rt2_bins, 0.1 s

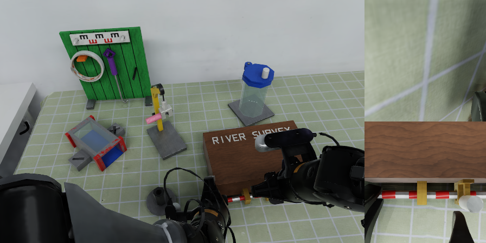R 264 -139 103, 42 6 -90, 13 -99 0, 37. L 270 -24 20, 64 -25 -72, 76 10 64, 10. Camera 18 34 588, 66 3 -75, -1 -100 -5

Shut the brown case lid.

0 131 127 138 133 122 132 157 128 126 128 128 128 128 255
